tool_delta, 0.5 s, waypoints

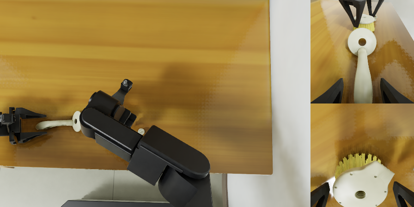R -126 983 209, 2 100 1, 87 -1 -50, 86. L -343 989 193, 95 29 11, 12 0 -99, 49. Camera 1019, 0 97 25, 100 0 0

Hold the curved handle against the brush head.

R500497465502499467502 L500500500500500500501
